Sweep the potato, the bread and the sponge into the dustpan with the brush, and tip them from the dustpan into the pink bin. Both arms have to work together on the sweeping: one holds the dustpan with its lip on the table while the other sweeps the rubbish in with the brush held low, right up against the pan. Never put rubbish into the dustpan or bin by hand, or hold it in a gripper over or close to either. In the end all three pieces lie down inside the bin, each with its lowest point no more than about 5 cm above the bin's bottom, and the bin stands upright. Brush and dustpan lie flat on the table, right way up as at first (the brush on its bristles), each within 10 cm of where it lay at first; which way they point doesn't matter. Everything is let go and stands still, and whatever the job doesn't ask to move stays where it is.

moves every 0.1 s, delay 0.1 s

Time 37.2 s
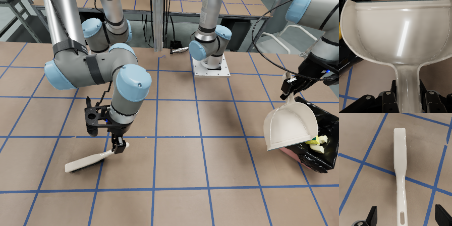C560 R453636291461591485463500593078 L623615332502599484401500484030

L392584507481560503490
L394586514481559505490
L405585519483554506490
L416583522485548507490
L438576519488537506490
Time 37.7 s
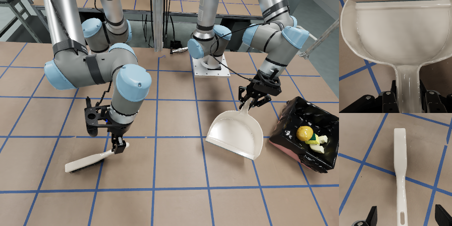C560 R453636291461591485463500593078 L592640333484594469410500544030

L456568516491526506490
L473555511493516505490
L485544508495509504490
L492530505497505502490
L496520503498502502490
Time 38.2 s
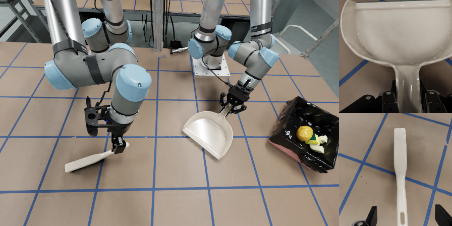C560 R453636291461591485463500593078 L579659338470589467425500567030

L498511502
L499506501
L499503501
hold
hold
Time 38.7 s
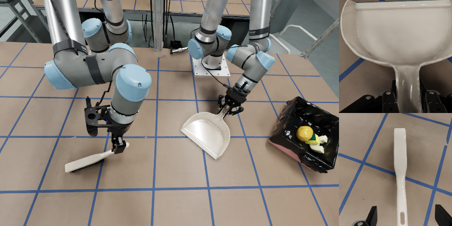C560 R453636291461591485463500593078 L579663338469589466426500567030

hold
hold
hold
L500499500500500499540
L501499500500500499540
L501498500500500499540
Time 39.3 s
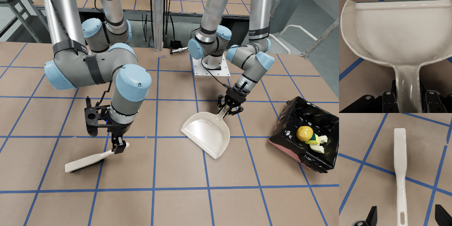C560 R453636291461591485463500593078 L578663338469589466426500567030

L501497501500500500540
L502495501500500500540
L502493502500500500531
L506479505500500500515
L509466509500500500510
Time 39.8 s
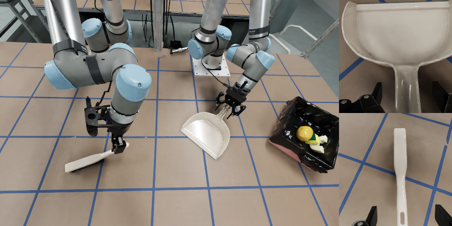C560 R453636291461591485463500593078 L579662339469589466426500567070

L513448514500500500509
L517433518
L517430519
L517431519
L513446515
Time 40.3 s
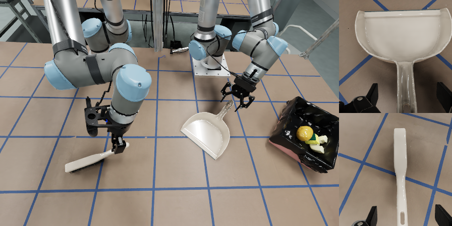C560 R453636291461591485463500593078 L583647343469589466426500567079

L509460511
L506475507
L503486504
L502492502
L501496501
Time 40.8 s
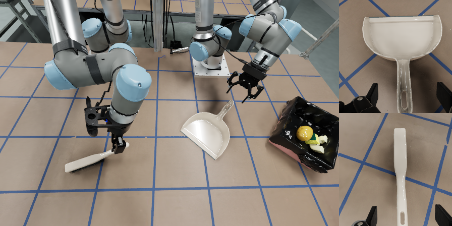C560 R453636291461591485463500593078 L585636346469589466426500567079

L501498500
hold
hold
hold
hold
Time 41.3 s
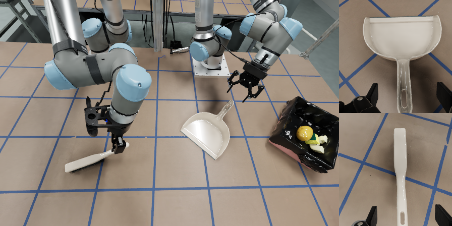C560 R453636291461591485463500593078 L586635346469589466426500567079

hold
hold
hold
hold
hold
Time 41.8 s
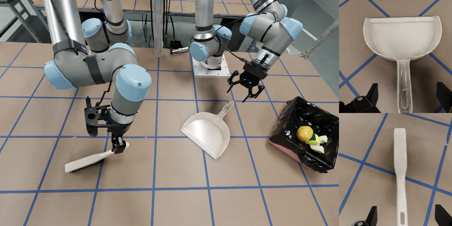C560 R453636291461591485463500593078 L586635346469589466426500567079

hold
hold
hold
hold
hold
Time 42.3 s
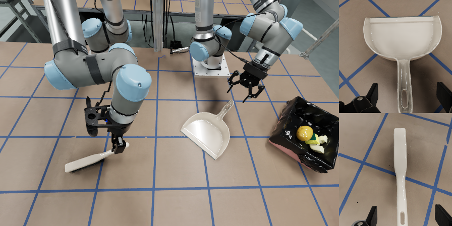C560 R453636291461591485463500593078 L586635346469589466426500567079

done
